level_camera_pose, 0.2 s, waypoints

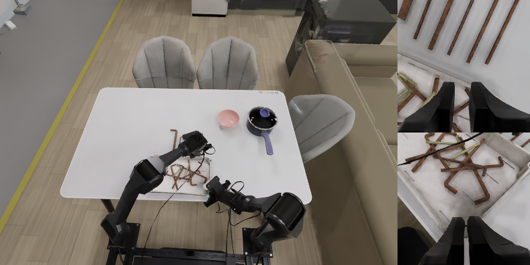R 51 992 341, -48 72 50, 72 0 70, 2. L -14 978 521, -5 97 22, 95 -2 32, 15. Camera 1045, 0 83 56, 100 0 0
R513748335452572550572500570002 L497744380495597522595498532015

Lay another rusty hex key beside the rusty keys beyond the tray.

R513748335452573549572500570003 L493744373493599515586498551015
